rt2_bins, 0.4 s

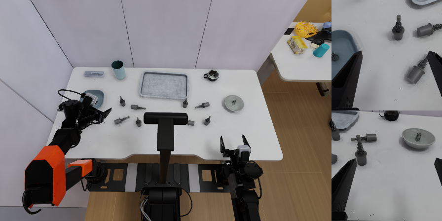R 126 -323 121, 100 4 -6, 4 -100 6, 94. L 266 281 152, 80 -32 -51, -41 -91 -8, 77. Camera -163 -8 873, 49 -1 -87, 1 -100 2

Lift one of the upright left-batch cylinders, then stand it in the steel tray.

0 128 128 128 128 128 128 0 152 108 118 124 126 72 78
